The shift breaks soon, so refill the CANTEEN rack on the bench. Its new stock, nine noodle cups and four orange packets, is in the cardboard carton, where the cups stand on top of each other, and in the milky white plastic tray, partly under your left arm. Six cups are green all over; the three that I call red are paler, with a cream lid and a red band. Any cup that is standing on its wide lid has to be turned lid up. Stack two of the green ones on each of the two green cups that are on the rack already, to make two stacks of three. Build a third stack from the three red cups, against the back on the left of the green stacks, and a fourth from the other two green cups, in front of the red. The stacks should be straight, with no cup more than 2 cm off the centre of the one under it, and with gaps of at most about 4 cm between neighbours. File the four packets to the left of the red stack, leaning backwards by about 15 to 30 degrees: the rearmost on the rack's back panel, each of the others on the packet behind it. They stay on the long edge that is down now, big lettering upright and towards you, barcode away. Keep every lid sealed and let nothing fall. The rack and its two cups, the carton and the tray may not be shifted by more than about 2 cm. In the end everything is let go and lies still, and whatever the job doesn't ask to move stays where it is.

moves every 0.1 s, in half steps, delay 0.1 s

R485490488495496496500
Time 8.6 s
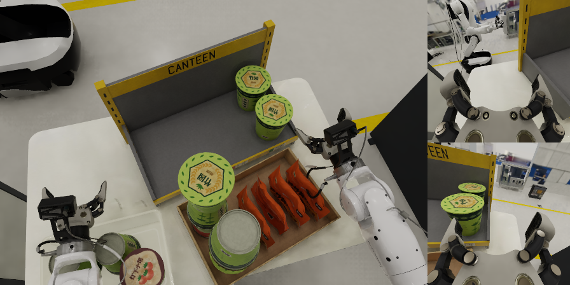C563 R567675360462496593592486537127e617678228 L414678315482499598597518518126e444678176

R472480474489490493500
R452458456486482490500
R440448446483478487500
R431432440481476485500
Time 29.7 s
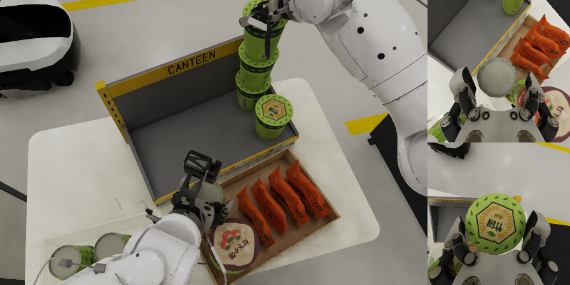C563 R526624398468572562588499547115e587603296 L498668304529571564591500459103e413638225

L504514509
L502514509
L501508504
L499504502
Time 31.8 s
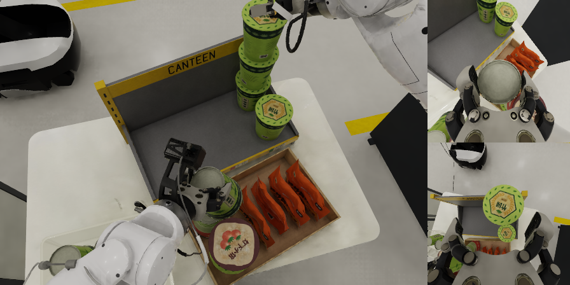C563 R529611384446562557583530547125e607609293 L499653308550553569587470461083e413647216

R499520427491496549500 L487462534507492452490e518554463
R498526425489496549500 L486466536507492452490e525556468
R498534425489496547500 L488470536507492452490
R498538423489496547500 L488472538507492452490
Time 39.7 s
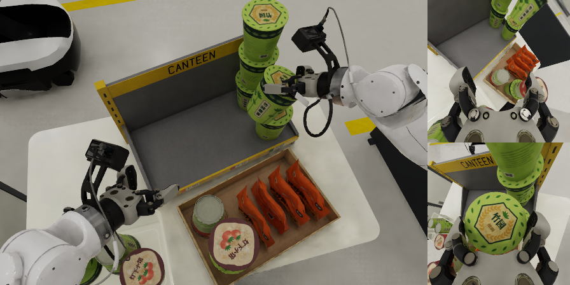C563 R537646365440561551577528557116e627634280 L472647303548557567587472460103e405643197

R516510519513500460490 L495504482496508545500
R512510516510500463490 L496502484498508539500
R509506513507500473490 L499502487498506529500
R506504510505500483490 L503500490499504520500
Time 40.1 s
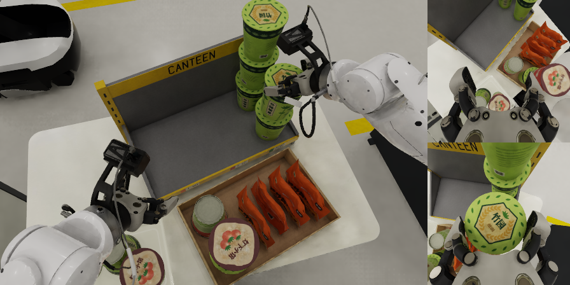C563 R539648368457570556581503558115e624629284 L470649299533570563590496457103e404638203

R505502505503500490490 L501500496499502510500
hold
hold
hold
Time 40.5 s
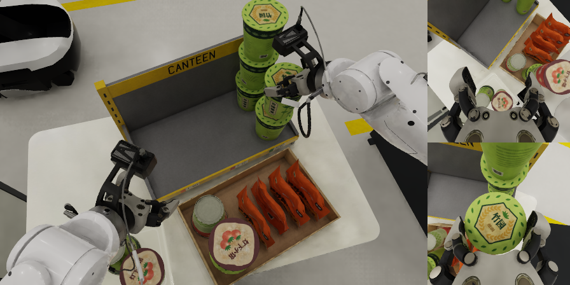C563 R540648369460572557581499558115e623628285 L470649299531572562590500456103e404637205

R499510504
R498518506
R498522506
R499514504
R499510504
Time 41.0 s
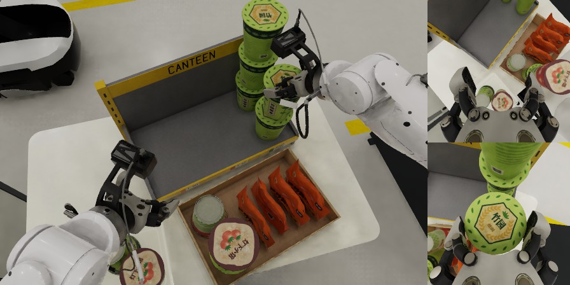C563 R539651370460572557581499558115e623629285 L470649299531572562590500456103e404637205

R497512503
R497516503
R497518503
R499514504
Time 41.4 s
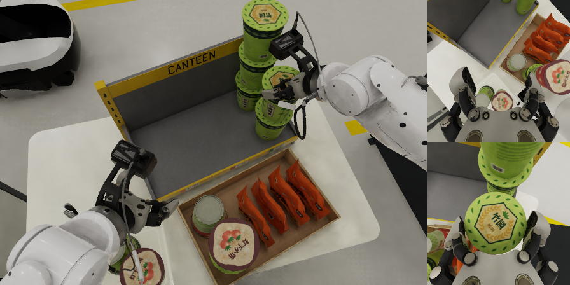C563 R539653370460571557581499558115e622630285 L470649299531572562590500456103e404637205

R499510502
R499504502
hold
hold
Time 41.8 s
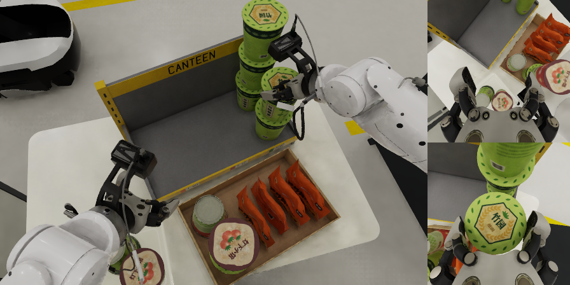C563 R539654370460572557581499558115e622630285 L470649299531572562590500456103e404637205

hold
R500502500500500500514
R500502500500500500511
R500500500500500500509
hold
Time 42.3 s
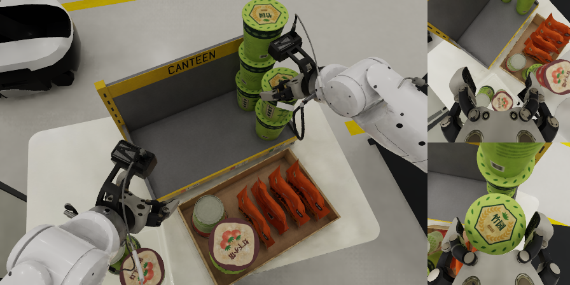C563 R539654371460571557581499558125e622630285 L470649299531572562590500456103e404637205

hold
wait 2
R506488493
R510474486
R520442470
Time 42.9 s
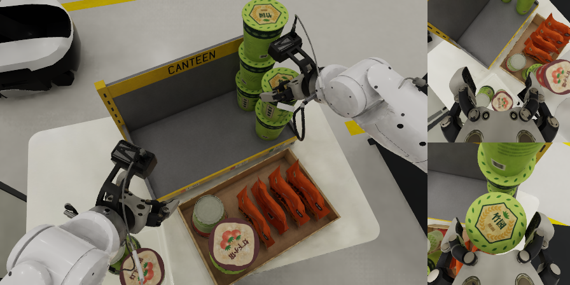C563 R539653369460572557581499558125e624629284 L470649299531572562590500456103e404637205

R526420457501498502500
R512426426503484503500
R498446400502472501500
R483472388501466498500
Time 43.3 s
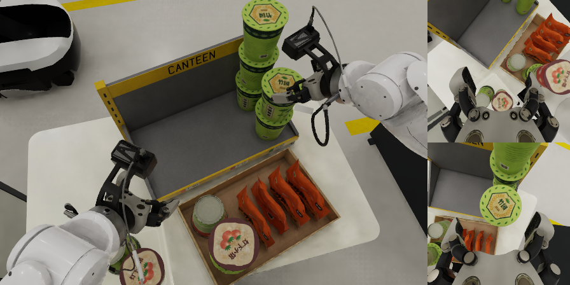C563 R541640355453571552574500567125e631626280 L470649299531572562590500456103e404637205

R478486388502466501500
R473500387500464500500
R470504390500462500500
R465512391500462500500
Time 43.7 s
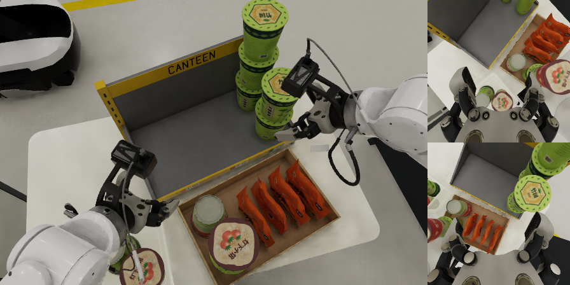C563 R536639331441571538554500584125e637625274 L470649299531572562590500456103e404637205

R465516393500464500500
R462522394500462500500
R462526396500462500500
R461532398498462499500
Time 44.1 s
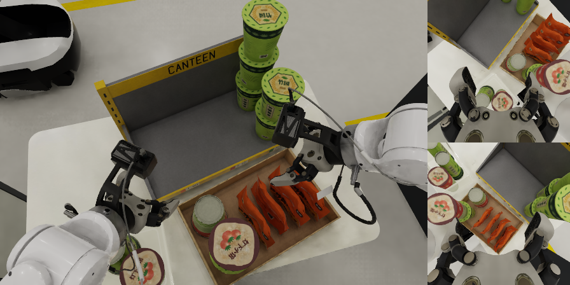C563 R528643310433571521529499596125e639626272 L470649299531572562590500456103e404637205

R461538398498460499500
R459540398500462500500
R457540397500462500500
R462534405500466500500
